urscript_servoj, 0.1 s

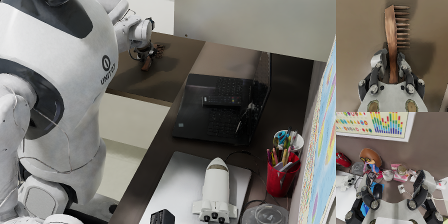R joints -85 -76 122 -127 -50 -27 60, 459 -347 276, 94 25 -25, 25 -97 1, 120. L joints 122 -90 -155 -106 51 36 -54, -50 685 15, -6 57 -82, 99 12 1, 26. Camera 536 -710 967, -26 72 -64, 94 34 0
servoj([-1.4919, -1.3352, 2.1218, -2.2246, -0.8652, -0.4637, 1.0527]) # right
rq_move(0) # right
servoj([2.1344, -1.5639, -2.7011, -1.8585, 0.8867, 0.6258, -0.9454]) # left
rq_move(199) # left

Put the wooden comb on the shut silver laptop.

servoj([2.1561, -1.5595, -2.7038, -1.8932, 0.8879, 0.6331, -0.9856]) # left
rq_move(255) # left
